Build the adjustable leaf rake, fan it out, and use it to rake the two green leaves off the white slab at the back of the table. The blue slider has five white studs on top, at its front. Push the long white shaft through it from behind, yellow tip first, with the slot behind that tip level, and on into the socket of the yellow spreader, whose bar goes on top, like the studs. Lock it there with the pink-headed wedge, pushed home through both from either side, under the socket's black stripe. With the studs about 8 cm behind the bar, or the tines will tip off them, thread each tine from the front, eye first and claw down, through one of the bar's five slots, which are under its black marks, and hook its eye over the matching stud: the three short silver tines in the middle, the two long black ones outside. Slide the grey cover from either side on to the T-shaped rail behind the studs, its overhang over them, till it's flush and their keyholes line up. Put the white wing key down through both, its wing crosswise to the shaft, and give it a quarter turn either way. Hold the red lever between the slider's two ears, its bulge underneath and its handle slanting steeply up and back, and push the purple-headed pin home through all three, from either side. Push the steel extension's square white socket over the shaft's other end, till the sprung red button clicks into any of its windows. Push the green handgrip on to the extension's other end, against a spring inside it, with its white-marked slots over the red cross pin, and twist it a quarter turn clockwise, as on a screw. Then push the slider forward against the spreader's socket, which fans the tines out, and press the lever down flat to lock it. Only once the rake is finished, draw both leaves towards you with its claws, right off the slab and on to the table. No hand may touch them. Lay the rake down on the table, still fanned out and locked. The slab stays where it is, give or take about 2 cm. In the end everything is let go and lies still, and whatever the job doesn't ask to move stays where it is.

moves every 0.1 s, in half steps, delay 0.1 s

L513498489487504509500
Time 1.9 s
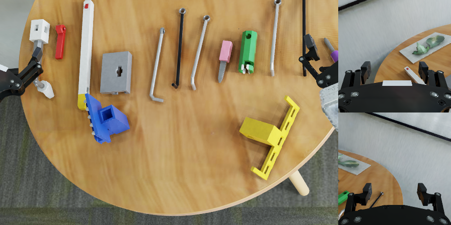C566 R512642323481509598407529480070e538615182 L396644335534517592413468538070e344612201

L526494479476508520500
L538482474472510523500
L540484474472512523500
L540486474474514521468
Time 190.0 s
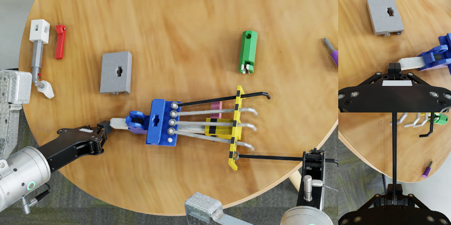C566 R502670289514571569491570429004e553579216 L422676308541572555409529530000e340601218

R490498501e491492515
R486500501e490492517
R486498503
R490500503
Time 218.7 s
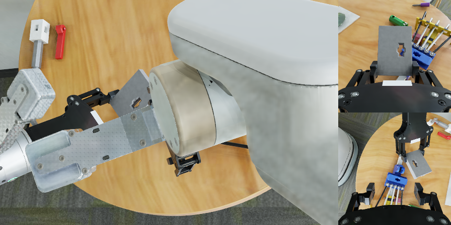C566 R458631291454587514526529408061e539533231 L439652304566559546448492585047e336593222

R495506507 L522484462519528492490
L510492477512516497490
L508494481510512497490
L512490477514514495490
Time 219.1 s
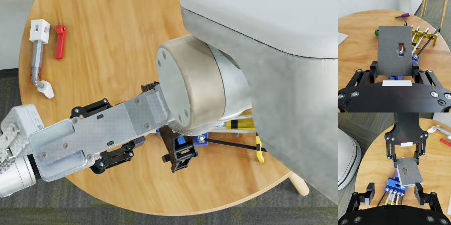C566 R458631292452587513527528408061e538536232 L442649299575551543460484590047e334592221

L512492475514516495490
L507496485506510497490
L505496489506506497490
L505494489508506497490
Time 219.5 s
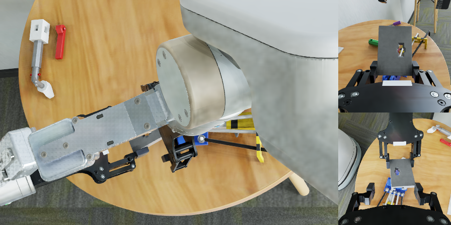C566 R457631292452587513527528408061e538537232 L444647295580545539467479592047e333592220

L505496487508508497490
L507494487508508497490
L505496487508508497490
L505496487506508497490
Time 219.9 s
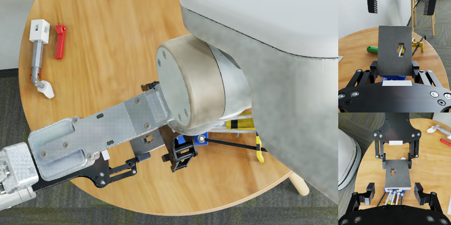C566 R457632292452587513527528408061e538537232 L446646293583541537472474592047e332591220

L501500494
hold
hold
hold
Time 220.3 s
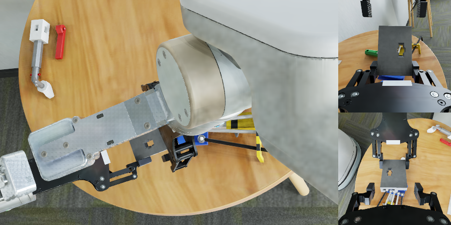C566 R457632292452587513527528408061e538537233 L446646292584540536473473592047e332591220

hold
R496512500
R494520503
R492522501
R494516501
R494514501
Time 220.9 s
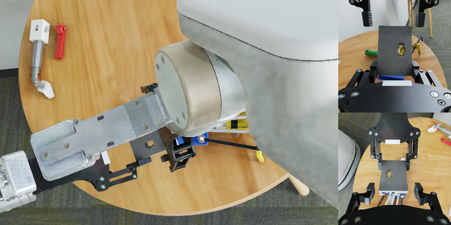C566 R456635293452587513526528408061e537538234 L446646292584540536473473592047e332591220

R496514500
R494516501
R496512500
R498508500
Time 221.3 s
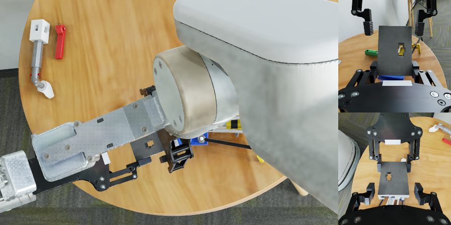C566 R455637293452587513526528408061e536540235 L446646292584540536473473592047e332591220

R498508500
R498506498500500500460
R500504498500500500460
R502500498500500500460
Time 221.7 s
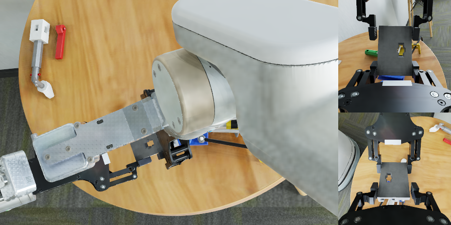C566 R454638293452587513526528408047e535540235 L446646292584540536473473592047e332591220

R502500500500500500460
R502500500500500500460
R502500500500500500460
hold
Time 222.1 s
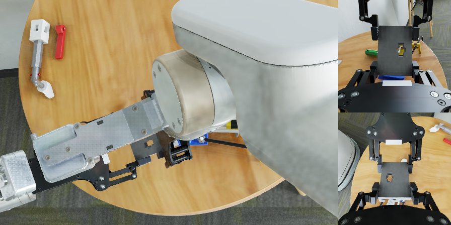C566 R454638293452587513526528408047e535540235 L446646292584540536473473592047e332591219

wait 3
L500500500500500500514
L500500500500500500514
L500500500500500500513
hold
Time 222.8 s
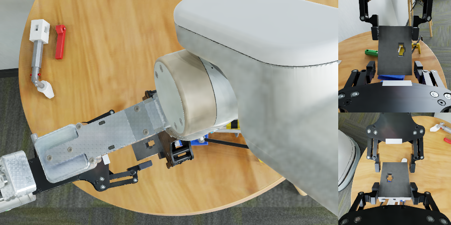C566 R455638293452587513526528408047e535540235 L446646292584540536473473593060e332591219

hold
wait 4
L481490492
L460480482
R499506488508514499490 L457492490496502504500
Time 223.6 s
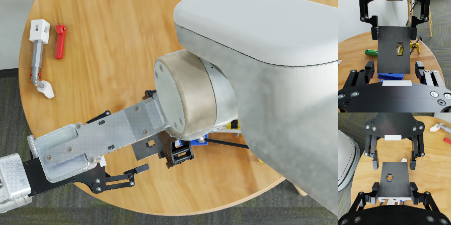C566 R455638293452587513526528408047e536540235 L442644290584540536473473592060e331590219

R498512476514530499490 L466506499493504511500
R496516458514532501490 L484528522488508517500
R496516456514532501490 L498546536482512524500
R496516456512532503490 L508552543480512524478
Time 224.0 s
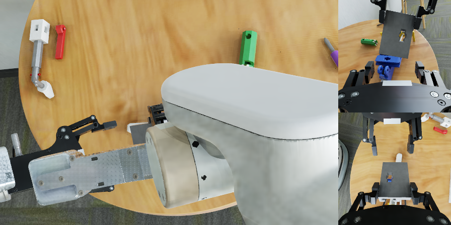C566 R455640289459584535504540408047e541542232 L438650292581553526483480596060e332588221

R494518456513532505490 L509550545482512524478
R496520460513532507490e525566489 L506554544482514524484
R494522456511532509490e521578490 L506554544480516522500
R494524460507532511490 L505554546480514522500
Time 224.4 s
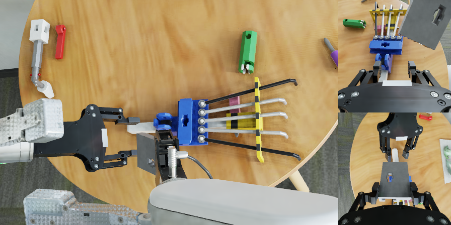C566 R455643284466577553480550416047e544552230 L440661298573568508496492600039e344589234

R494526462505532512490 L505554548480514524500
R497528468505532514490 L503532532487508515500
R497530468504532518490 L502508518
R497530470500532520490 L494500505
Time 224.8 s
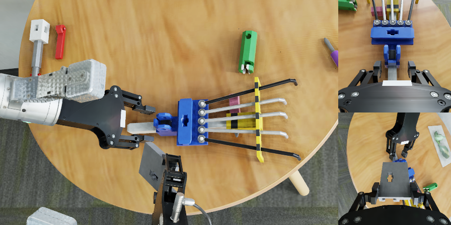C566 R455646279473571565456552426047e546567228 L441668304565576497503501600039e357589243

R497530474498532520490
R498530478500530522490
R498530478498530522490
R500532480498530522490
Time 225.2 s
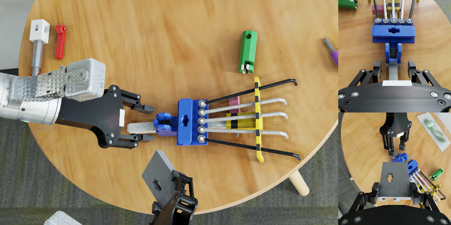C566 R455651275478566571434543439047e545579224 L441668304565576497503501600039e357589243

R498530484500530524490e493566469
R498532484500530524490e492566465
R500534484498532524490
R499532490500532524490
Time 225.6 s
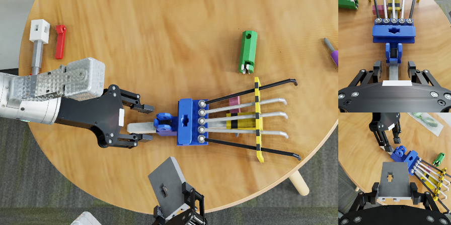C566 R455656274483562577415531457047e543590219 L441668304565576497503501600039e357589243

R500530496502530524490
R502530504504530522490
R503528510504532522490e474558462
R501526514506530520490e474558458
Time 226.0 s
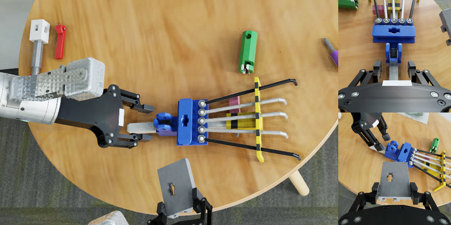C566 R456660276491556582404517478047e539599214 L441668304565576497503501600039e357589243

R503526510504526516490
R501522510503520514490
R499512506503510508490
R500510504503508506490e489526471
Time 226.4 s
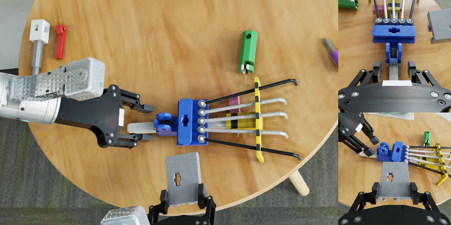C566 R456663278498553585401509492047e535607209 L441668304565576497503501600039e357589243

R501510508503512508490e484532465
R502518504501514510490
R501514506503514510490
R501512508503512508490
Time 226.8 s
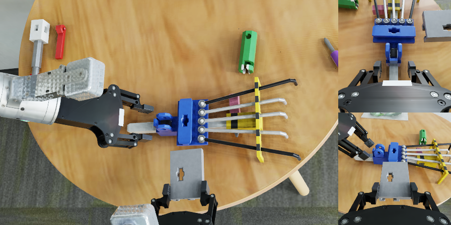C566 R457665280502550586400503501047e532611205 L441668304565576497503501600039e357589243

R498508504502506504490e485520475
R498504500e494516477
R499508494
R498504496
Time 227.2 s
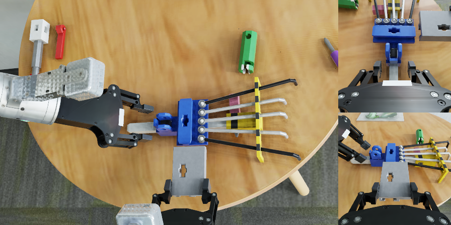C566 R457665281504549587400501504047e531613202 L441668304565576497503501600039e358589243

R498502498
R498502498
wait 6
L508512499
L514520501502502500500
L518524498
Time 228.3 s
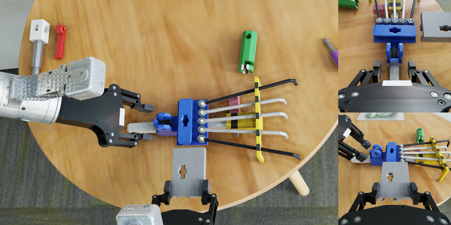C566 R457666280504550587400501504047e531614202 L442669305565576497503501600039e359589243

L512518499
L510516499
L510514499
L510516497
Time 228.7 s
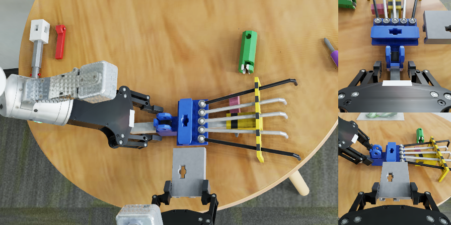C566 R457666280504550587400501504047e531614202 L444672305565576497504501600039e362591244

L510514499
L510514499
L508512499
L504508498500502500462
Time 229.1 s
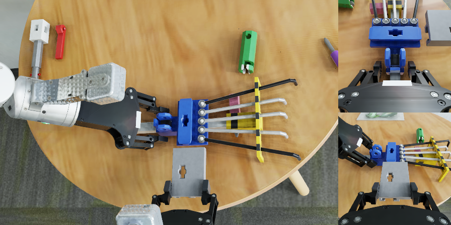C566 R457666280504550587400501504047e531614202 L446674305565576497504501600039e364591244

L502506498500502500462
L502504498500500500474
L502504498500500500477
L502504498500500500477
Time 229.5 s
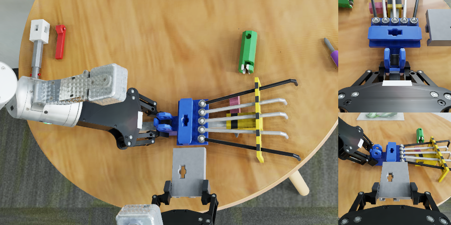C566 R457666280504550587400501503047e530614202 L446674305566575497504500600024e364592244

L500504498500500500477
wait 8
R500500502
R501500506
R501500510
R501500514e492514479
R502498516e489516475
R503504512
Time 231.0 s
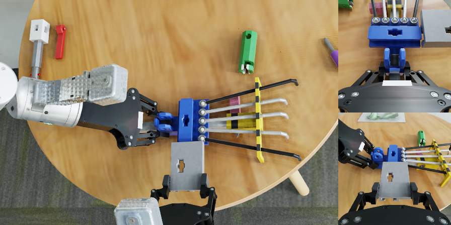C566 R457666283503550587400501503047e530615201 L446674305566575497504500600024e364592244

R503502512
R503500514 L500502496
R504500516e491510487 L501502494
R501500514e488514481 L501502494
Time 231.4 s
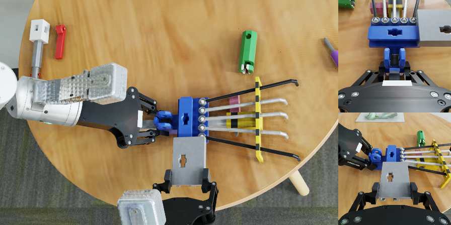C566 R457666285503549587400502503047e529616199 L446674305566575498504500600024e364592244

R499502512 L501502494
R499502514 L501502494
R499500512 L500502496
R501500514e491508491 L500502496
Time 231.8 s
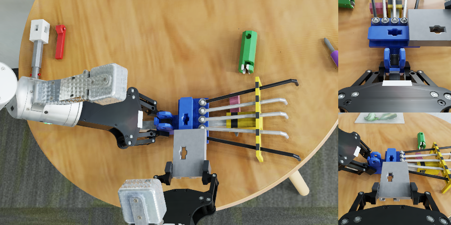C566 R457666288504549587400501504047e527617197 L446674305566575498504500600024e364592244

R499500514e489510487 L500502496
R501502512 L501502494
R501502514 L501502494
R501500514 L501502494
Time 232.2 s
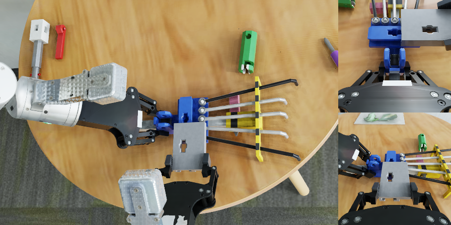C566 R457666290504549587400501504047e526618196 L446674305566575498503500600024e364592244

R501500514 L501502494
R501500514e489508493 L501502494
R502500516e487508491 L502502496
R501502512 L502502496
